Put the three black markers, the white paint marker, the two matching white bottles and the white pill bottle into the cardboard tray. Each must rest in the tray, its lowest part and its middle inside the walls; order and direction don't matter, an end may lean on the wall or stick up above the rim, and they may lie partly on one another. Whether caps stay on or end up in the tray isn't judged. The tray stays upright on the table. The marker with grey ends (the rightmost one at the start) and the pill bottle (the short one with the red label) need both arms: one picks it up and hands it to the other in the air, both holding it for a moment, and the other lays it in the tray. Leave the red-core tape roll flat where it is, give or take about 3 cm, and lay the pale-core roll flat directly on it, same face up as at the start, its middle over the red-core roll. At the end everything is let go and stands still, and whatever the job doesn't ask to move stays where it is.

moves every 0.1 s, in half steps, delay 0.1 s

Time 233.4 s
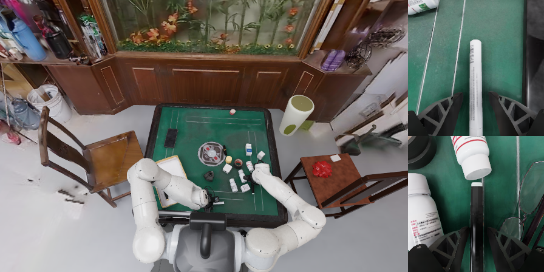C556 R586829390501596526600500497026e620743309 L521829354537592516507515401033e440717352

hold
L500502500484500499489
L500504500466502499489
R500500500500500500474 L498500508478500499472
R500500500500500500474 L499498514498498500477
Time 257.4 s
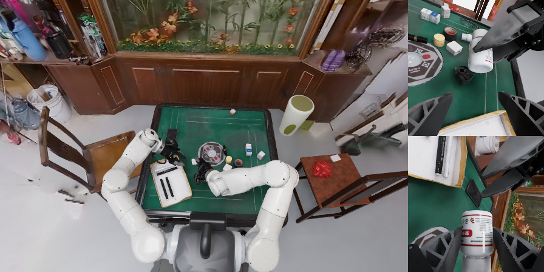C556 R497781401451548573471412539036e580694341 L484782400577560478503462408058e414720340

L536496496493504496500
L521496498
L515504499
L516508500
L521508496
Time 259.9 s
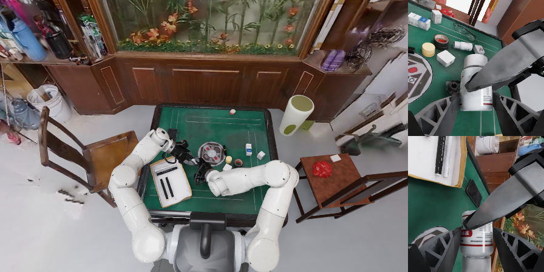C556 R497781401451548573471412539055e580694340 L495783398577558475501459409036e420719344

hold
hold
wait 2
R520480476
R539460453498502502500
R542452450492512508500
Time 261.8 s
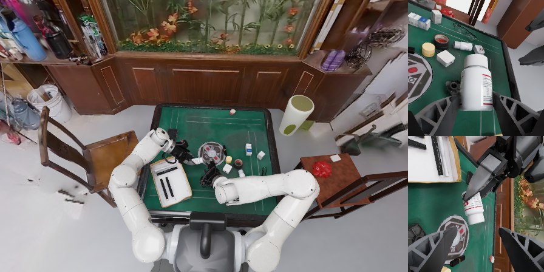C556 R512771389462554575499419558055e601693327 L495783398577558475501459409036e420719344

R613564535461552537500e569550466
R639582531453566545500e578562452
R652596517450574552500e579568440
R657602504453578555500e576572427
R656606487459578555500e565570420
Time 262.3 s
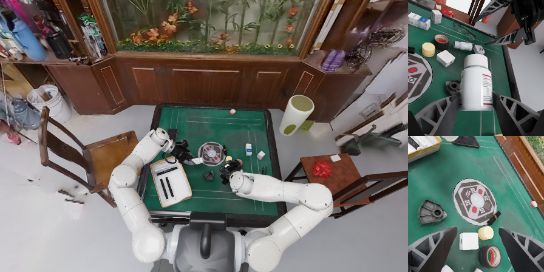C556 R545791394477571567564459565055e616706315 L495783398577558475501459409036e420719344

R643602474464576551500e553562417
R624590466470568545500e539552425
R595568468481552533500e526538438
R560542476490532518500e515522460
R525518489496512507500e506510483
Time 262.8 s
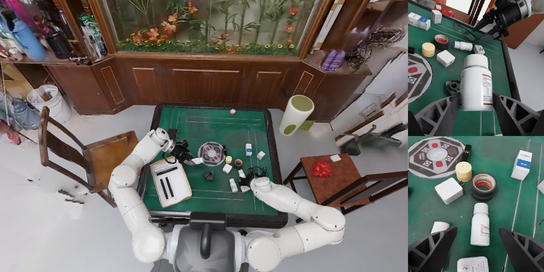C556 R573810387485579560596499526055e626718300 L495783398577558475501459409036e420719344

R504504499
hold
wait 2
L482518500503498505490e486502491
L433562498515492518490e455506470
L380602494528486531490e421510440
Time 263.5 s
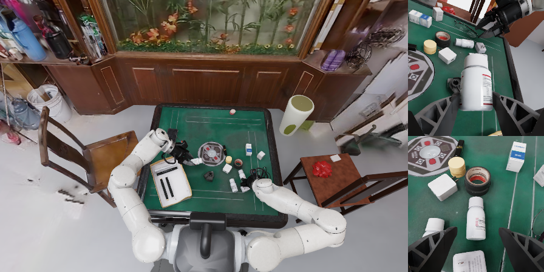C556 R573811387484579560597500525055e627719298 L489789399574564480506465407036e415720340

L356616483535484536490e406514416
L368598475540488533490e412514407
L402570472538492525490e431512413
L447534478524496513490e458508440
L486508489509500504490e485504476
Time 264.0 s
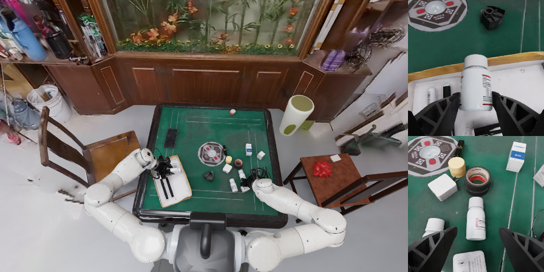C556 R573811387484578560597500525055e627719298 L459810396555583511522499402036e399722323

hold
hold
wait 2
R499512504 L498512500
R498522510 L498524500
R499528512 L498530498
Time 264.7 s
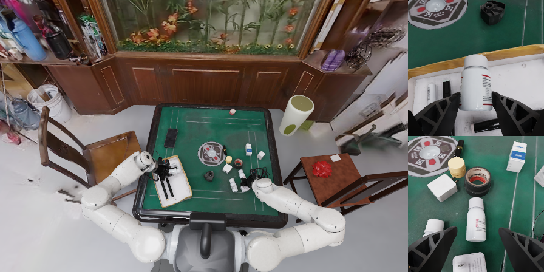C556 R573813388484578560597500525055e626719301 L459812396555583512521501402036e397723321

R499528512 L498530498
R497524512 L498528498
R497524512 L500526500
R497524514 L500526500
R497526514 L500526500
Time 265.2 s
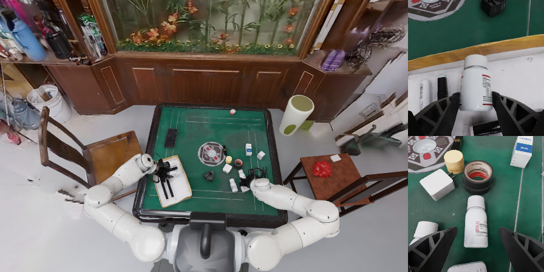C556 R572820392484578560597500525055e623719309 L459819396554583512521501402036e399726324

R497526514 L498528498
R497524514 L498526498
R497524514 L498526498
R497524514 L500524500
R497526514 L498524498
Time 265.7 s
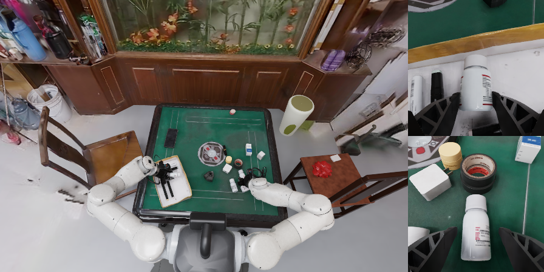C556 R571826395484579560597500525055e620720314 L459825396554583512521501402036e400727325

R498518510 L498518498
R499508504500500500460 L498510498498500500514
R500500502500500500460 L500504500498500500514
R500498502500500500460 L500502498500500500512
R500498502500500500466
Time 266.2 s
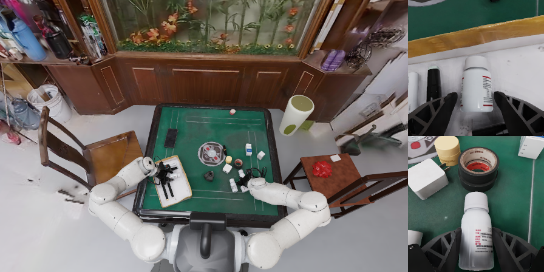C556 R571828396484579560597500525034e619722317 L459827396554583512521500402048e400728326

R500498502500500500466
R500498502500500500466
hold
R500480502 L496468499
R500462500 L492434498
R500450502 L476420499
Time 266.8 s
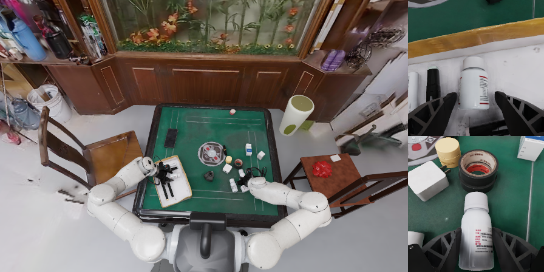C556 R571825396485579559597500525035e620720315 L458821395554583512522500402048e399727323

R498450502 L462426494
R498448502 L447440490
R498448500 L441446489
R498448502 L437450488
R498448502 L437450490
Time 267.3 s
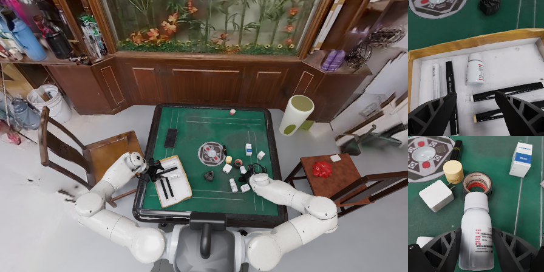C556 R571813396485579559597500525035e623717309 L444806392554583512521500402048e393722314

R498466502 L462468496
R498486502 L489486504
L502496502
L502496502
L502496502
L502496500
hold
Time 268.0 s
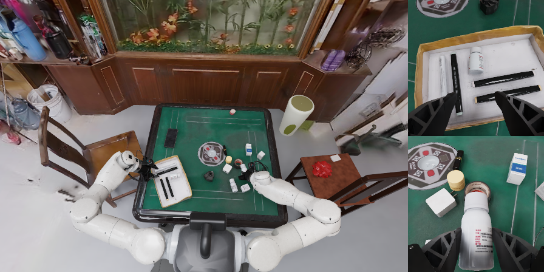C556 R571808396484579560597500525035e623716307 L439802391554583512521500402048e391722309

hold
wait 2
R495500503500496500490e499498504
R476496515504488499490e492496517
R452490532508476500490e482492535
R424486541508464500490e472488551
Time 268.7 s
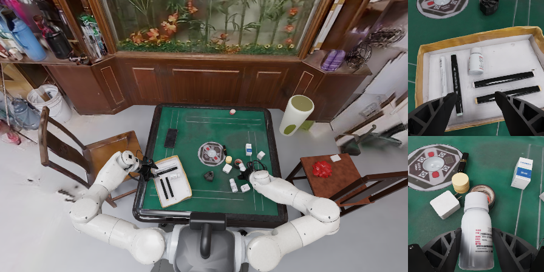C556 R566807399478577560594499534035e621715311 L440802391554583512521500402048e391722309

R398486543511454498490e461488565
R371488537510444500490e449488575
R350492522508436500490e437492580
R336496503507428497490e427496582
R325502478504424499490e417502580
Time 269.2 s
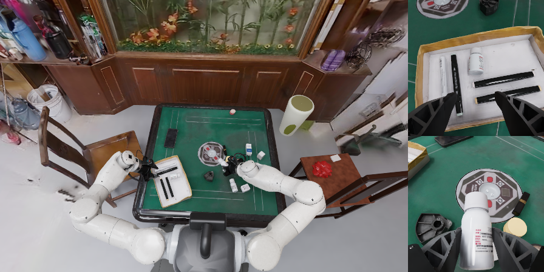C556 R531804405449573546563495578035e608713328 L440802391554583512521500402048e391722309

R325510455500422498490e409508576
R334516435499422496490e405514569
R350518420497426495490e403518559
R368520410495430495490e405520549
R391520408495436493490e410520537
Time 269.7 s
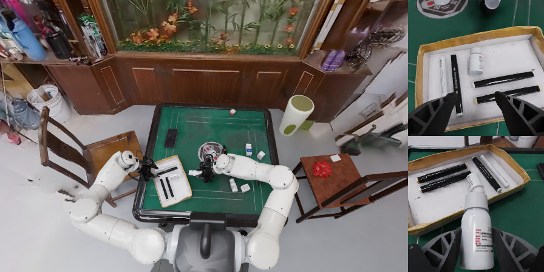C556 R491807386435576502498496600035e586715344 L440802391554583512521500402048e391722309

R414518416495444493490e420520527
R436514429495454493490e432518520
R454510447497468495490e450516514
R472506469498482498490e470510506
R488504489498492500490e487506503
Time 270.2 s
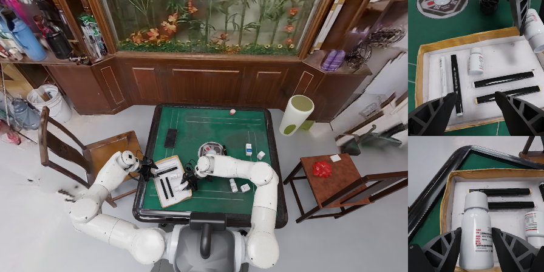C556 R476810370443579477463500593035e571718350 L440802391554583512521500402048e391722309

hold
hold
hold
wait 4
R500512500
R500524500
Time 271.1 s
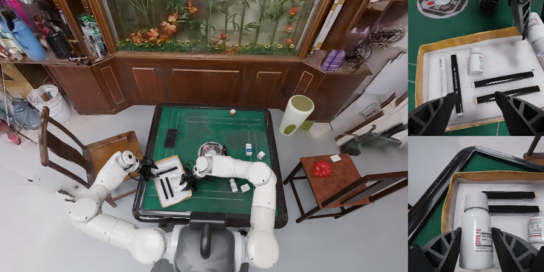C556 R475811370443578476462500592035e569720350 L440802391554583512521500402048e391722309

R502532498
R504534499
R504524501
R502524500
R502528500
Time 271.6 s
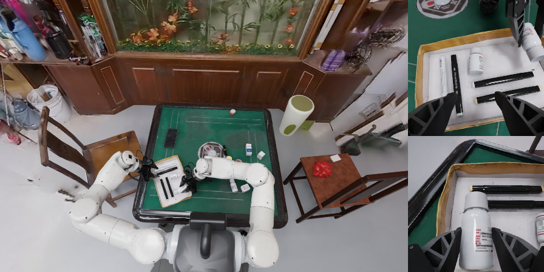C556 R475817370443578476462500592035e568723350 L440802391554583512521500402048e391722309

R502534498
R502534500
R502520500
R504520501
R502526502
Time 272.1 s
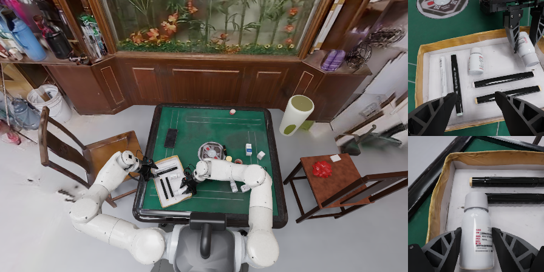C556 R475823370443578476462500592035e566727351 L440802391554583512521500402048e391722309

R502526498
R502514498500500498514
R502504500500500498513
R502502502500502500512
R503502503
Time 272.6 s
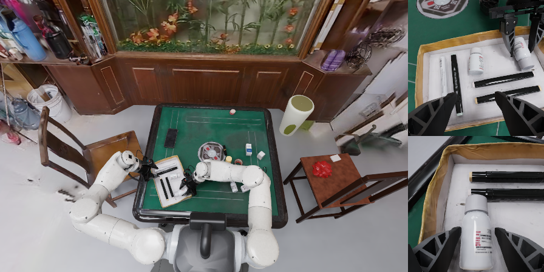C556 R475826370443579476462500592046e565729351 L440802391554583512521500402048e391722309

R504502501
hold
hold
R504466501
R504430501
R511410505
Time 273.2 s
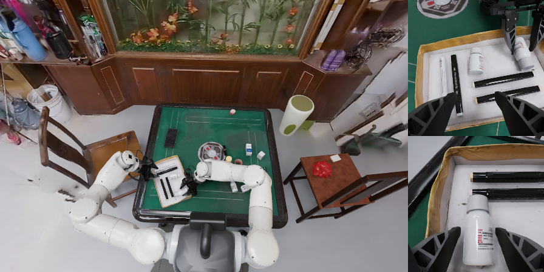C556 R476821370443579476463501593047e568725350 L440802391554583512521500402048e391722309

R524414503
R544424504502498500507
R554432504502498500507
R536460504502500500505
R510486500
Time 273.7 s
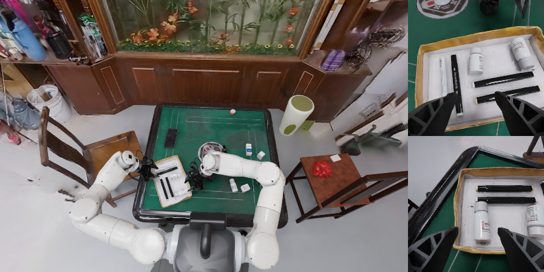C556 R486804371443579477462500593053e577714348 L440802391554583512521500402048e391722309

hold
hold
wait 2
R502498502500502500500e500498500
R502496509500510502500e507492497
R507492516499522506500e514484493
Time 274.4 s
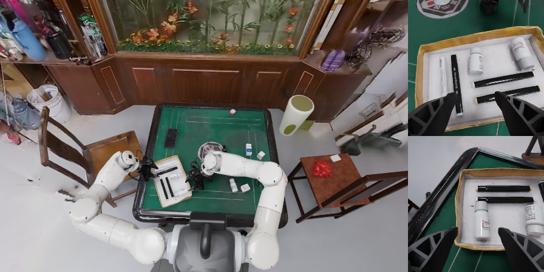C556 R485803371441578478465500594054e580712346 L440802391554583512521500402048e391722309

R513488523499532506500e523476487
R524486532497540505500e528470484
R536486541497550505500e531464478
R555490549497558503500e537460473
R573494549494566501500e540460468
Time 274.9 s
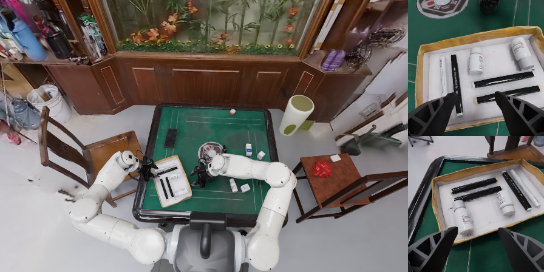C556 R492800381433574503506501600054e586705342 L440802391554583512521500402048e391722309

R594500547493572496500e543460464
R615508538492574492500e544462460
R630514523490574490500e542464458
R640520504487572487500e540468456
R643524484485570484500e539472455
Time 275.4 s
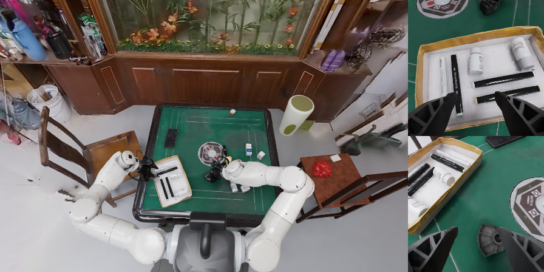C556 R522802390453580537568506573054e597696332 L440802391554583512521500402049e391722309

R639524465483566482500e534476456
R624524447481558484500e531480460
R606522439481548486500e526486465
R585518441483538486500e521490470
R560512450486528489500e515492479
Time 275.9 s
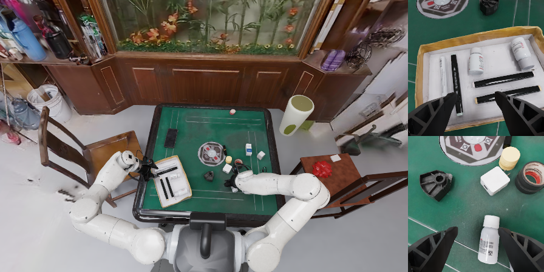C556 R553809378486591539595501531054e604692324 L440802391554583512521500402049e391722309

R534506468491516494500e509494486
R513502488496506499500e504498493
hold
hold
hold
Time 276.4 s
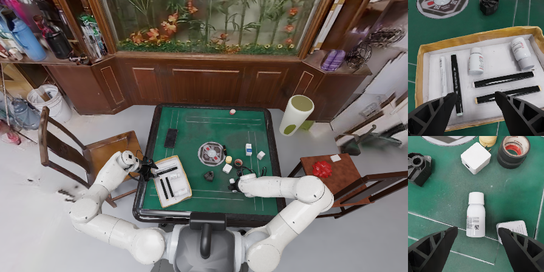C556 R557809374491593536597500524054e605691322 L440802391554583512521500402049e391722309

hold
R500510502500500500495
R499520506500502500495
R498528508
R496528507
R496528507
R496528507500502500500
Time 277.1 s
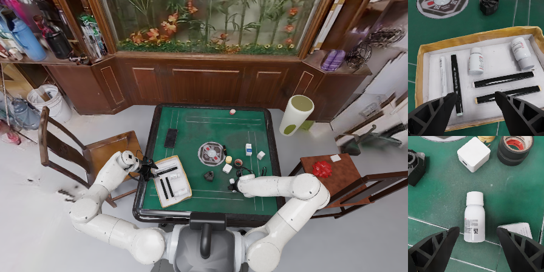C556 R557815376491593536597500523050e604694326 L440802391554583512521500402049e391722309

R496528507
R496528507
R496528507
R494528507
R494528507
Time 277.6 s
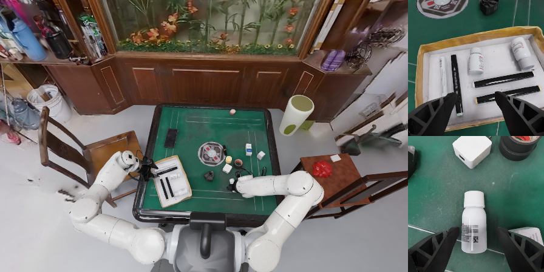C556 R556822377492593536598500522050e602699330 L440802391554583512521500402049e391722309

R496528507
R496528507
R494528507
R495516505500500500460
R497506503500500500460
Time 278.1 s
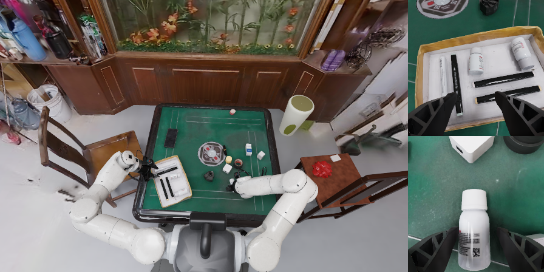C556 R556828379492593536597500522036e600703334 L440802391554583512521500402049e391722309

R498500502502500500464
R498500502502500500465
R496500499500500500465
R498502500500500500465
R498462500
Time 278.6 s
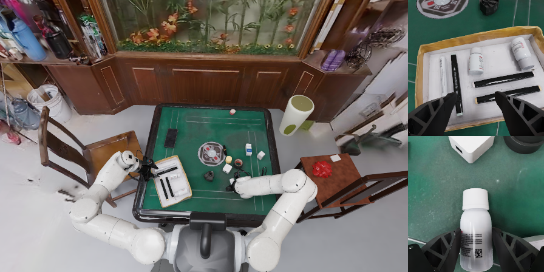C556 R556828379492593537598500522035e600701332 L440802391554583512521500402049e391722309

R500424500
R499400506
R499398504
R499438504
R499476504
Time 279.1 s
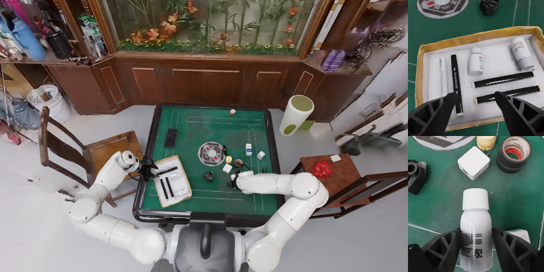C556 R556809379492593537598500522035e603693325 L440802391554583512521500402049e391722309

hold
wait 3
R497500505500496500490e498500502
R481496522504488501490e490500510
R457492548510476502490e476502523
R430488565513462505490e466504533
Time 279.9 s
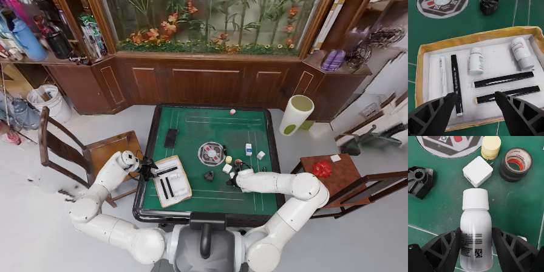C556 R551808383488591539595500531035e600692327 L440802391554583512521500402049e391722309

R409488570513452505490e456508542
R387488567514444503490e444514549
R367490557512436503490e435520553
R354494540510430502490e429526554
R350500522506428499490e423532551
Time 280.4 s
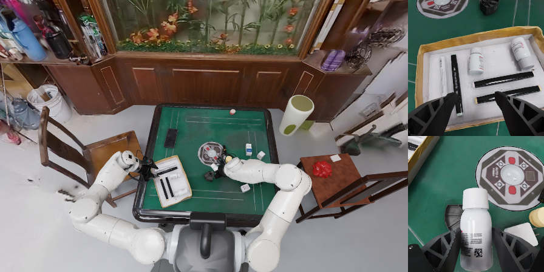C556 R522805398464587535565497576035e587696338 L440802391554583512521500402049e391722309

R348508501503428497490e420540548
R354510484501432496490e417544543
R365514472497436493490e419548535
R381514466496442491490e420550529
R394514462495450493490e424548520
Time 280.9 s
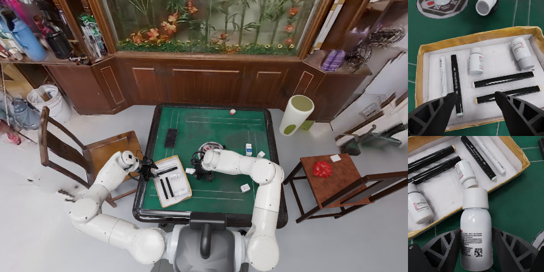C556 R488808392456590508509495600035e567705347 L440802391554583512521500402049e391722309

R410512462495458493490e431544514
R428512466496466491490e441540509
R443508471495476493490e452534504
R458504476497484495490e465524502
R474502486498490498490e480514500
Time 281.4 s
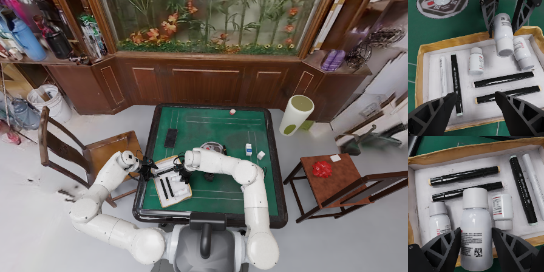C556 R472811384463593493480499598035e553714350 L440802391554583512521500402049e391722309

R487500493e492508500
R496500499
hold
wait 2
R498510502
R500522502
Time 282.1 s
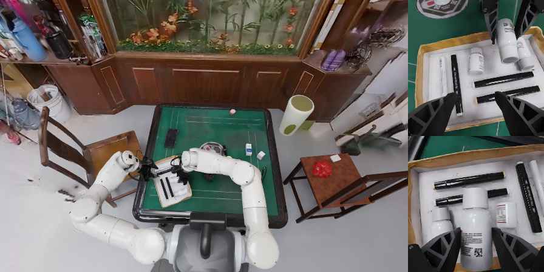C556 R470811384464593492479500598035e551716350 L440802391554583512521500402049e391722309

R500528498
R500530498
R500528500
R500528500
R500528500
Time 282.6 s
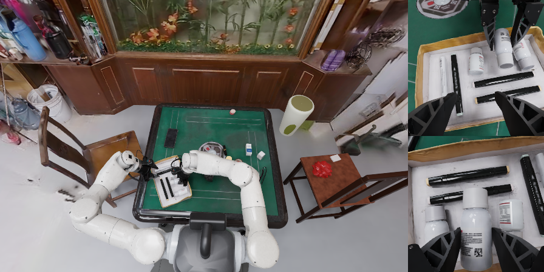C556 R470818384463593492479500598035e550720350 L440802391554583512521500402049e391722309

R500530498
R500530498
R500528500
R500528500
R500528500
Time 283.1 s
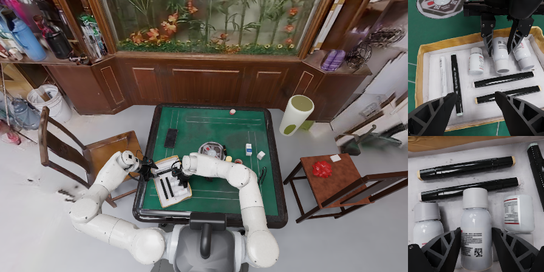C556 R470825384463593492479500598035e549724350 L440802391554583512521500402049e391722309

R500518498500500500514
R500508498500500500513
R500502500500500500512
hold
hold
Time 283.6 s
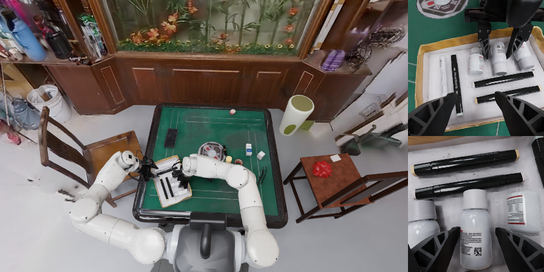C556 R470827384463593492479500598047e549725350 L440802391554583512521500402049e391722309

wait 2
R502466500
R506432501
R524418511
R541426511
R558438515
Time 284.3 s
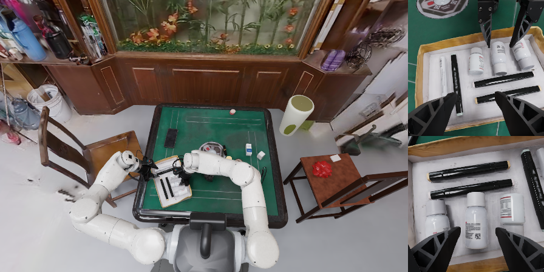C556 R475814384464593492479500598047e555717350 L440802391554583512521500402049e391722309

R563444514
R566448517
R566450515
R541470511
R513488505
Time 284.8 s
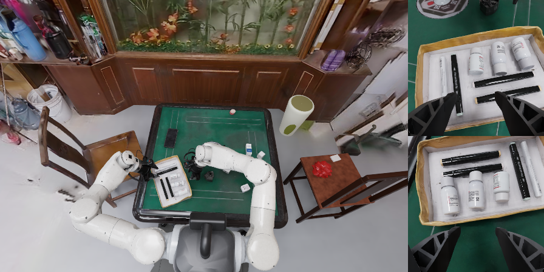C556 R490802388463593492479500598047e566708349 L440802391554583512521500402049e391722309

hold
hold
hold
hold
hold
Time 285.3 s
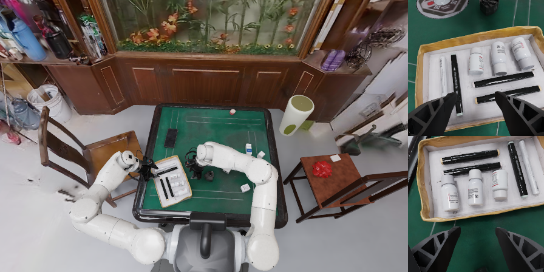C556 R489802388463593492479500598047e567707348 L440802391554583512521500402049e391722309

hold
hold
hold
hold
hold
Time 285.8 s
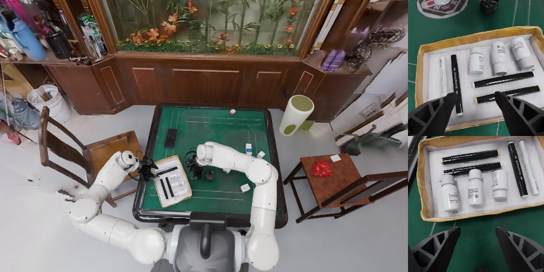C556 R490802388463593492479500598047e567707348 L440802391554583512521500402049e391722309

hold
hold
hold
hold
hold
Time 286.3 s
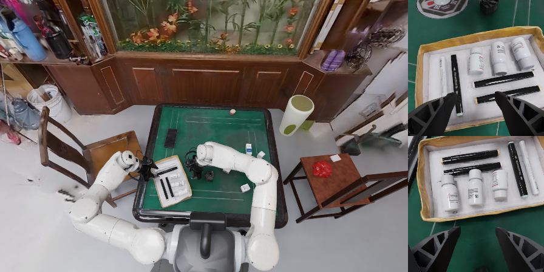C556 R490802388463593492479500598047e567707348 L440802391554583512521500402049e391722309

done
